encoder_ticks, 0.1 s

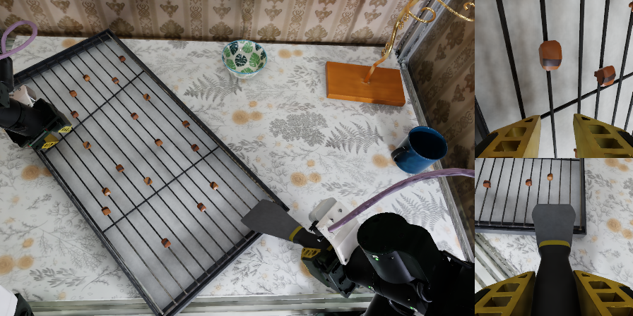R joints 48 29 39 -59 5 3, 126 -178 174, 48 44 -76, 69 -72 3, 30. L joints 7 112 77 -40 17 -30, 414 332 51, 29 -24 -93, 57 -73 37, 25. Camera -11 -5 727, 47 -8 -88, -3 -100 7
2596,2380,2490,1381,2103,2083,30,2130,3321,2922,1594,2239,1707,25

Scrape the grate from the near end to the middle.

2605,2385,2502,1352,2122,2115,0,2124,3330,2906,1560,2236,1689,26
